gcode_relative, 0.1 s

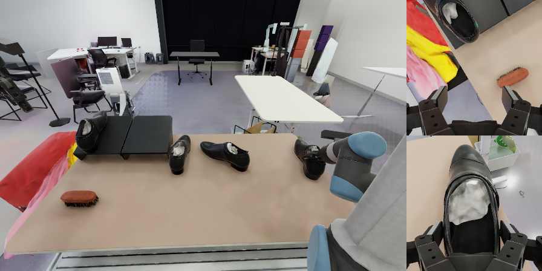R 485 -511 78, 61 -19 -77, -30 -95 0, 69. L 443 542 359, 15 -1 -99, -51 -86 -6, 66. Camera -21 10 573, 81 -3 -59, -3 -100 1

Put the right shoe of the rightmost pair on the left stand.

T1 G91 G1 X0.3 Y1.6 Z7.2 A-0.3 B-0.1 C0.6 S29.3
